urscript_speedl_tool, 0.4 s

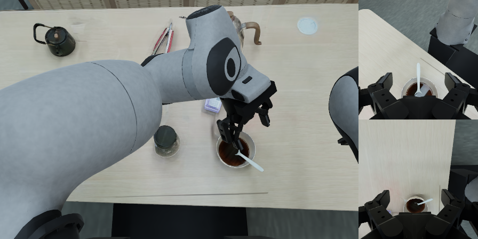R 355 596 212, 1 100 -1, 0 -1 -100, 85. L 182 677 205, 42 77 -49, -76 0 -65, 85. Camera 894, 0 94 34, 100 0 0

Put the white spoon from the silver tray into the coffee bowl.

speedl(in_tool([0.000, 0.000, 0.000, 0.00, 0.00, 0.00]), a=5) # right
rq_move(0) # right
speedl(in_tool([0.001, 0.001, 0.000, 0.00, 0.00, 0.00]), a=5) # left
rq_move(1) # left
